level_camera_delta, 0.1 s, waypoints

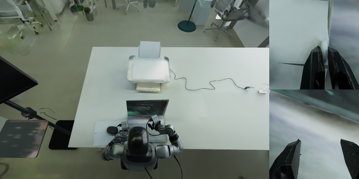R 133 1116 333, -38 76 52, 88 13 45, 56. L -79 1173 304, 1 80 60, 98 -12 14, 9. Camera 1204, -1 86 51, 100 1 0

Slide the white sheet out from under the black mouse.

R484497500500497503499 L521492505505501492491
